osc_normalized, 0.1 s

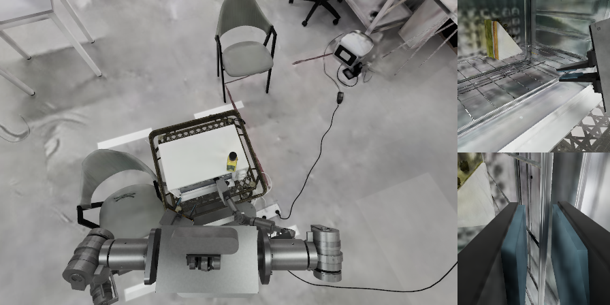R 369 7 119, 81 45 -37, -35 -13 -93, 11. L 211 152 208, 91 -42 -6, -42 -91 -1, 82. Camera 59 -47 1412, 34 -1 -94, 0 -100 2

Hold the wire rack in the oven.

[0.001, 0.002, 0.003, 0.000, 0.000, 0.000, 1.00, 0.000, 0.000, 0.000, 0.000, 0.000, 0.000, -1.00]
